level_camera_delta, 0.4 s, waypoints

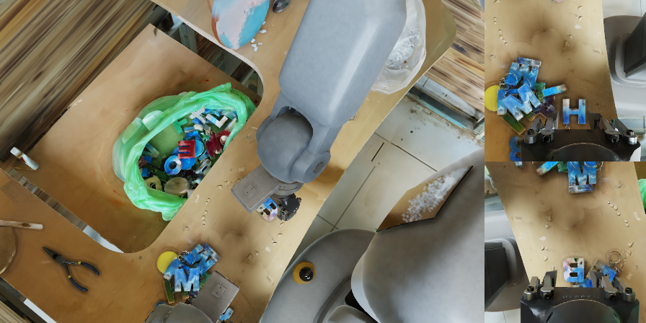R 55 897 224, -4 100 -3, -65 0 76, 50. L -47 910 25, 10 98 14, 82 0 -57, 44. Camera 949, 0 94 33, 100 0 0

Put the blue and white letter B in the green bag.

R497531498500501500501 L501468500500500500499
